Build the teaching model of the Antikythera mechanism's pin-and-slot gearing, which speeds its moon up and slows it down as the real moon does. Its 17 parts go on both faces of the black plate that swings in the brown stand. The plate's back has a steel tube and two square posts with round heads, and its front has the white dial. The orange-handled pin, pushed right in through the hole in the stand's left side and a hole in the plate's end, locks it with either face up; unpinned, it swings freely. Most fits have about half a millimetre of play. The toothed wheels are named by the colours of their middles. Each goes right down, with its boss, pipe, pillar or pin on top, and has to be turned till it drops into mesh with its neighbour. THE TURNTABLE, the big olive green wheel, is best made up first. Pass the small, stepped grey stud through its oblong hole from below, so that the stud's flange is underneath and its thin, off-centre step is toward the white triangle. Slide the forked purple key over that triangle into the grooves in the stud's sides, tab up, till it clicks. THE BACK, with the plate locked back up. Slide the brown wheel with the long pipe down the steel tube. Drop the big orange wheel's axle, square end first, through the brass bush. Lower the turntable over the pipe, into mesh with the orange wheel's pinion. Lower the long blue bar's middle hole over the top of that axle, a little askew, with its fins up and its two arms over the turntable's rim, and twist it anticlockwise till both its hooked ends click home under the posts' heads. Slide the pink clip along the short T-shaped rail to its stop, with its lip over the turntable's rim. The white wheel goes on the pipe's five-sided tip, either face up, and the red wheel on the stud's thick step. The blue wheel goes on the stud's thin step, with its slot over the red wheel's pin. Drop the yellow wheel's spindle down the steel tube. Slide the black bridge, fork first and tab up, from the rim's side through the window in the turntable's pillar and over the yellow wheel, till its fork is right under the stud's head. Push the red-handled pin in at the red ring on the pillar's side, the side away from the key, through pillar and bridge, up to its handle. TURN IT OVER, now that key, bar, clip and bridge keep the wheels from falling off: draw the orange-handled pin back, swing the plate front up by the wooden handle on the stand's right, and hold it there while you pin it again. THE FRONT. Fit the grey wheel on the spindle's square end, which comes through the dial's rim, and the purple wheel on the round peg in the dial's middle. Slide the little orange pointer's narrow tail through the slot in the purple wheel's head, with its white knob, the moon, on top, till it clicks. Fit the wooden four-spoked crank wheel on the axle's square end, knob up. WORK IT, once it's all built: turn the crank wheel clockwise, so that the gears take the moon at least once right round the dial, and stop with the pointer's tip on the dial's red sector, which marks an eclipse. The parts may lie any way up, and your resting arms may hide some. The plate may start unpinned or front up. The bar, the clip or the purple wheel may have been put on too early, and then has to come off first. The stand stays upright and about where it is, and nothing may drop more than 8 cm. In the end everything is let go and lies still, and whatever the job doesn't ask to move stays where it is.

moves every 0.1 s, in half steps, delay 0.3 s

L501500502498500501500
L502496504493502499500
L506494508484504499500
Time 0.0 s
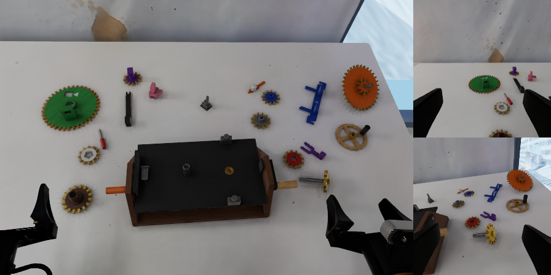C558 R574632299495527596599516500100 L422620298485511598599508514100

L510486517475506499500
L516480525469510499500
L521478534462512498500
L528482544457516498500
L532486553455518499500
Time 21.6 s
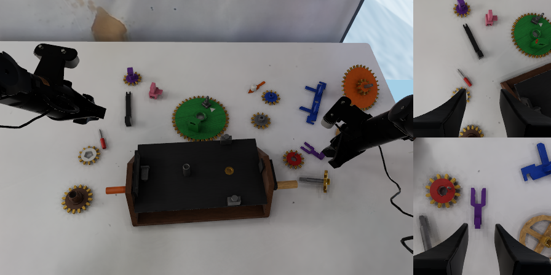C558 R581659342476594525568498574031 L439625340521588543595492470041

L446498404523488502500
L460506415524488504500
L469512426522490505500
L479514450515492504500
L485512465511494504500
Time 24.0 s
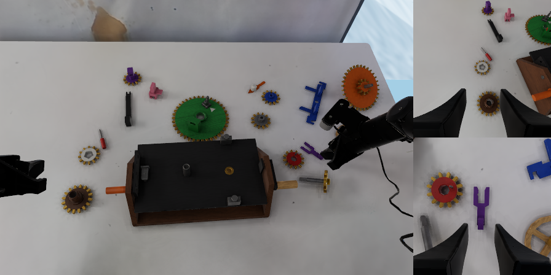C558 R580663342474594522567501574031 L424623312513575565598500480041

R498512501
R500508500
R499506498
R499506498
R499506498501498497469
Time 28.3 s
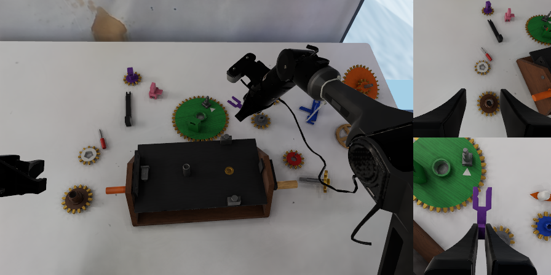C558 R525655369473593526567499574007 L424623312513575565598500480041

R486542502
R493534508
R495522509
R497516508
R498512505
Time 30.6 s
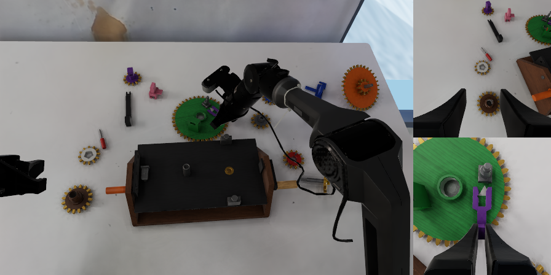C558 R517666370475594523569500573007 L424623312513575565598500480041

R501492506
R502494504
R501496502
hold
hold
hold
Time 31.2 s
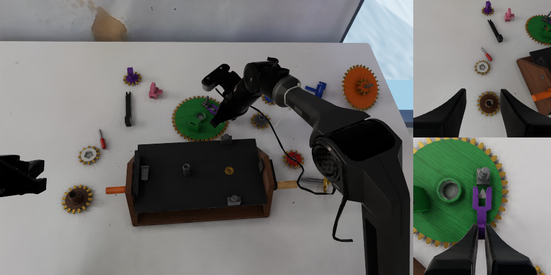C558 R517665371474593525569500573007 L424623312513575565598500480041

hold
R500506500
R500510500
R500510500
R500508500
R500504500
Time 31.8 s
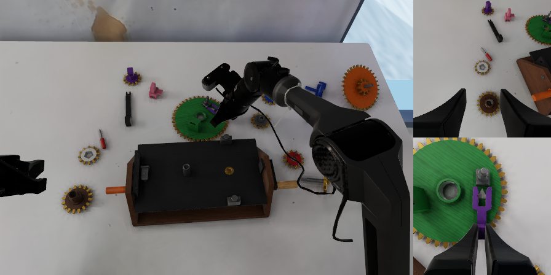C558 R517665371474594524569500573007 L424623312513575565598500480041

hold
hold
hold
hold
hold
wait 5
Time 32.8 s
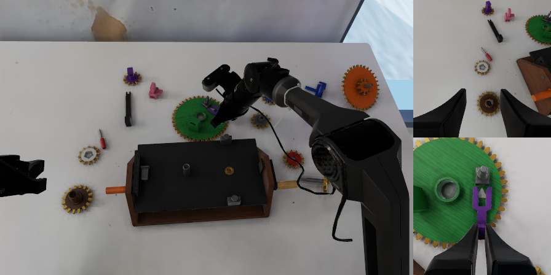C558 R517666371475594524569500573007 L424623312513575565598500480041

R500500500500500500514
R498500501500500500513
R500500500500500500509
R500500500
hold
hold
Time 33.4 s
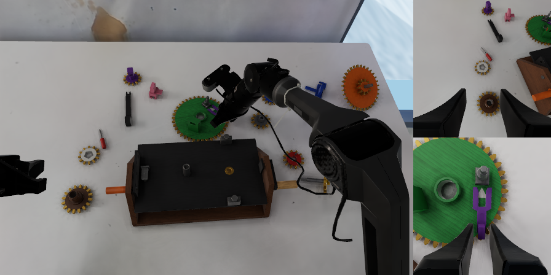C558 R517666371474594524569500572019 L424623312513575565598500480041

R501484497
R505466496
R507450492
R508438489
R507450492
R505466496
R504480498
R504482500
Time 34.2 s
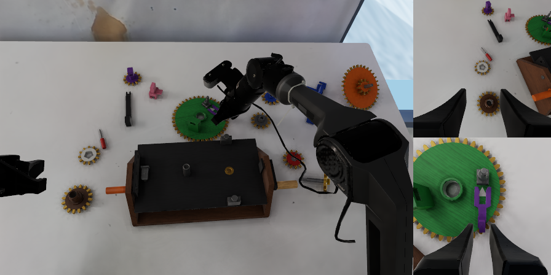C558 R518660370474593524569500572019 L424623312513575565598500480041

R503482501
R503482501
R503484501
R503490501
R503496501
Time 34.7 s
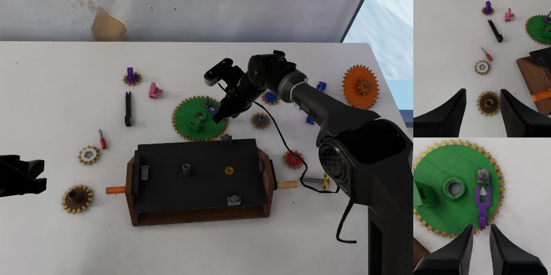C558 R518659370474594524569501572019 L424623312513575565598500480041

hold
hold
hold
hold
R534472493501506502521 L506484541496508500540
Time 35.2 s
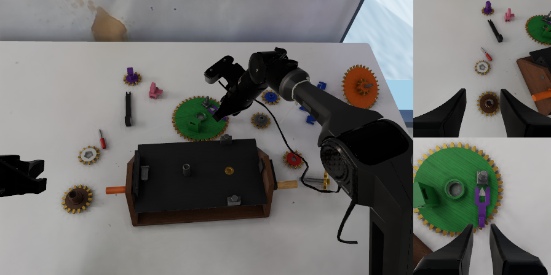C558 R518658370474594524569500573019 L424623312513575565598500480041

R571444486503512505521 L512470585491516500540
R598428478504516509510 L521466618489520501539
R606426472505518511500 L527472627490520502521
R603432460505516511500 L541488624490518502508
R599434453505516511500 L551494622491518504500
R596438446507518510500 L563506618491518504500
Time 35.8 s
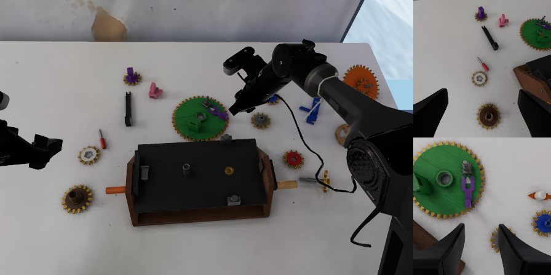C558 R533646368474592529575500566039 L427620329521579558595497470094

R593442440507518510500 L569512613494516505500
R590448428510518511500 L581520605494516505500
R587452421510520511500 L587524600495516504500
R580460413511520510500 L595532592496514506500
R576464408511522510500 L600536585498514505500
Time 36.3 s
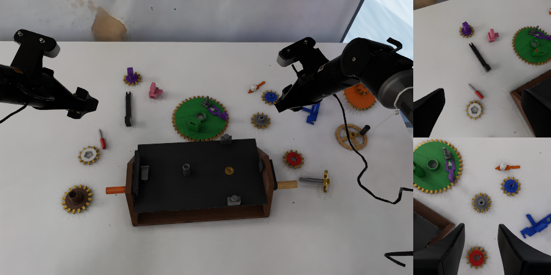C558 R557630355473588539584502554039 L442623355527583549590496456094

R568474401513522509500 L607542575498514505500
R563482395515524508500 L610544567500514504500
R551496389517526507500 L612546559501514506500
R543504386519526507500 L615548551501512506500
R531514403518524505500 L617550542503512505500
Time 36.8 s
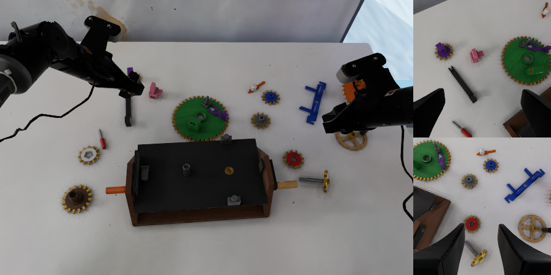C558 R572622336476583550592502540039 L462632370530585542585496447094

R521518423517520503500 L621554535502512504500
R511518448512514501500 L623556526504512503500
R506514466508510503500 L624558519504512503500
R504508485505506502500 L611552509504510503500
R500506496 L598544506504510503500
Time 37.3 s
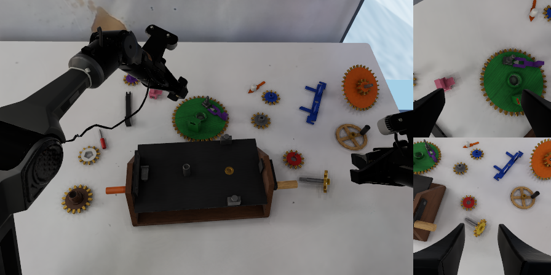C558 R579623315484576563597500525039 L486646378532587538579497439094

R496508500 L580534504505508502500
R496508500 L570526502505506502500
R496508500 L551516500505504502500
R496506502 L538508502
R498506501 L521496503
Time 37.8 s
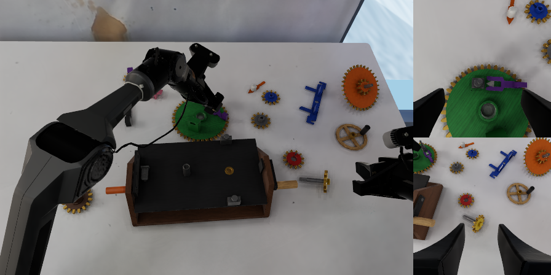C558 R580623313486575565598499522039 L506659378533587535575498434094

L512490506
L508486507
L505484506
L505486506
L506486504
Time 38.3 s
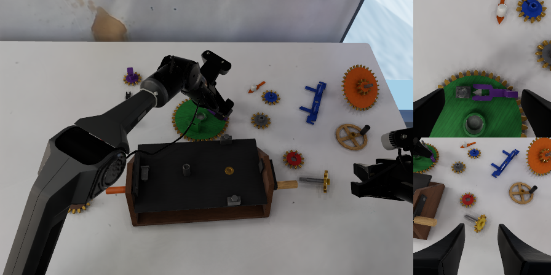C558 R579624313484575565597501522039 L510662377533588535574499433094

L506488504
L504490503
L503492501
L501494502
L501494502
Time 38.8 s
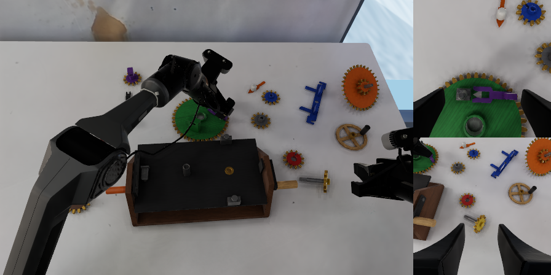C558 R579624313485574565598500522039 L511661378533587536574500433094

L500496500
hold
hold
hold
hold
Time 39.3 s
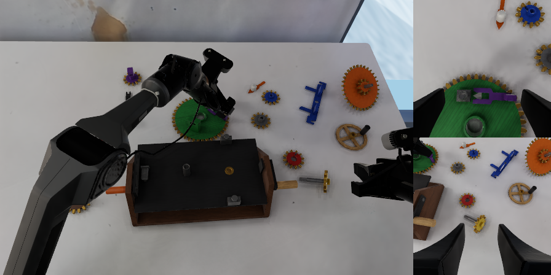C558 R579624313485574565598500522039 L511660378533587537574500433094

hold
hold
hold
hold
hold
hold
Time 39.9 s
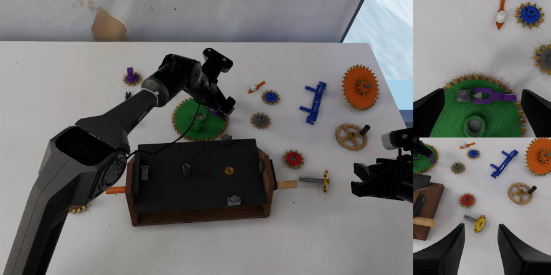C558 R579624313485574565598500522039 L511660378533587537574500433094

L502510499
L504524498
L505532496
L505534496
L505532496
L503524496498500501490
L501518497498500501490
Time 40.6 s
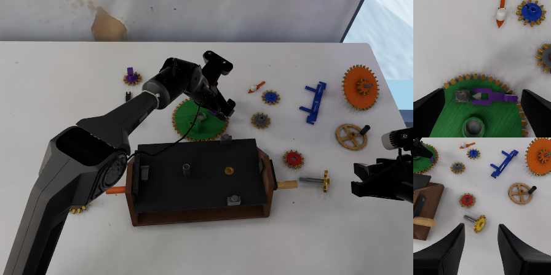C558 R579624313485574565598500522039 L511663378533586538574501433094

L501514497496500502494
L499514498
L499514498
L498514496
L494512501496500502469
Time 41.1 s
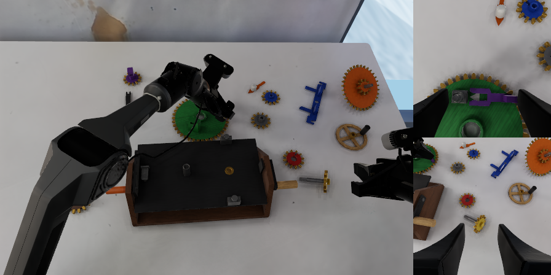C558 R579624313485574565598500522039 L512664378533586538574501433085

L489506505498500501469
L486502509500500500483
L485504511
L485504511
L485502511498500501492
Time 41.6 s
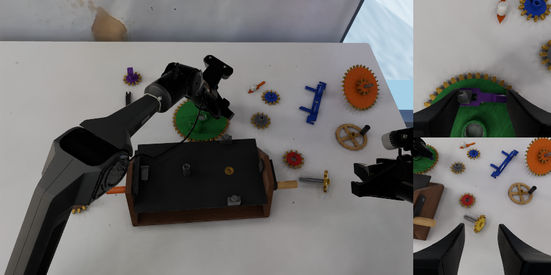C558 R579624313485574565598500522039 L511665378533587537574501433055

L486502509497500499492
L489502505497500499495
L493502503
L493502503
L493502503
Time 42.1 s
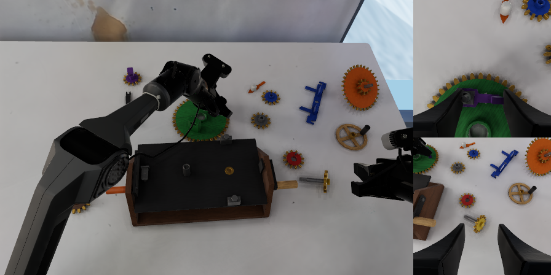C558 R579624313485574565598500522039 L510665379533587537574501433048

L493502503
L493502503
L495502503
L496502502
hold
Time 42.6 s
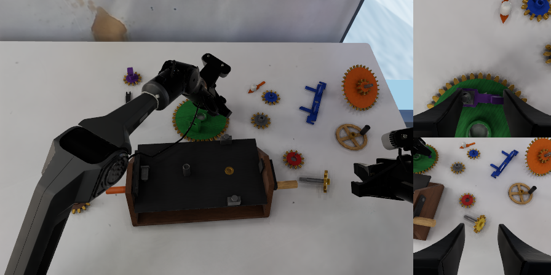C558 R579624313485574565598500522039 L510665379534587536574500432048

hold
hold
L499502498501500502513
L499502498501500502513
L500502500500500500507
hold
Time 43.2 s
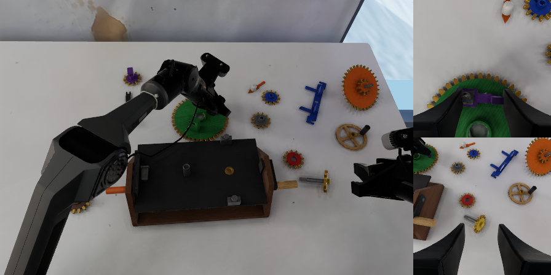C558 R579624313485574565598500522039 L509665380533587537574500433053

hold
L504496498
L504480498
L504464498
L504450498
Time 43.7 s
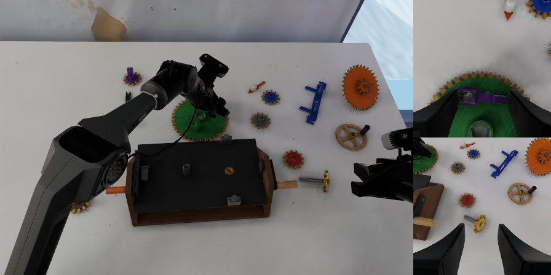C558 R579624313485574565598500522039 L509667380533587536574500433060

L504438503
L504448505
L504466503
L503480501
L503484501
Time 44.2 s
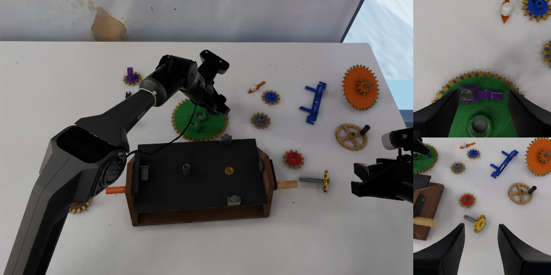C558 R579624313485574565598500522039 L509661379533588535573500432060

L503486501
L503486501
L503486501
L501488502
L501492502
hold
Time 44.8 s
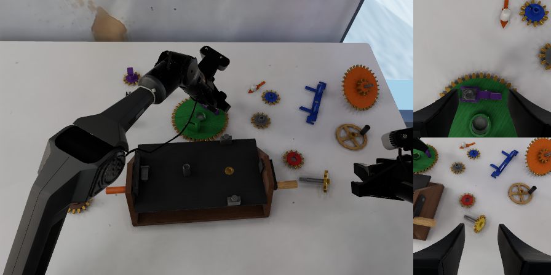C558 R579624313485574565598500522039 L509659379533587536574500433060

hold
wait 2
L498508501500500500507
L496512502500502500507
L498512501
L497512499
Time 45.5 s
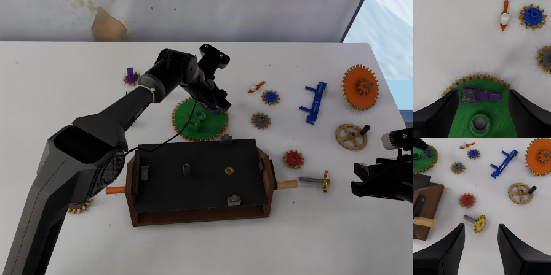C558 R579624313485574565598500522039 L509658380533587536574500433063

L500512500
L500510500
L501508502
L501508502
L500506500
